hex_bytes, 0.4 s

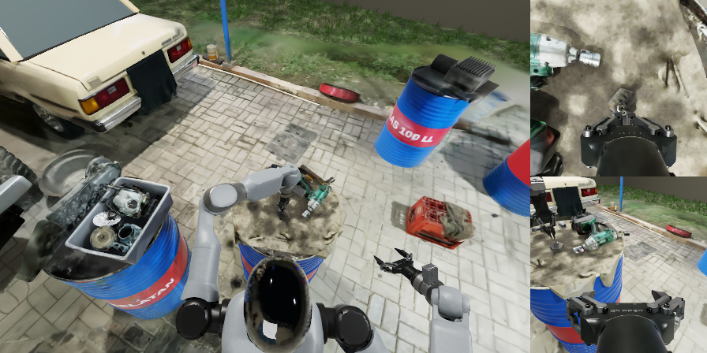R 521 1015 388, -24 57 78, 95 -3 31, 102. L 107 1119 647, 0 100 0, -54 0 -84, 9. Camera 1173, 1 79 62, 100 -1 0

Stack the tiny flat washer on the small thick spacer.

8008008008008008000008207EC82A800800800F41
